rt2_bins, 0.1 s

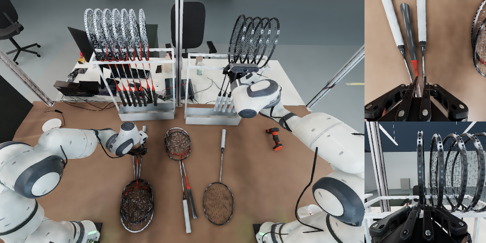R 759 -275 609, 100 -1 0, -1 -100 0, 11. L 451 281 66, -5 1 -100, 5 -100 -1, 20. Camera 6 8 1116, 58 -2 -81, 1 -100 3

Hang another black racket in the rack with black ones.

0 128 128 129 128 128 128 255 128 128 128 128 128 128 198
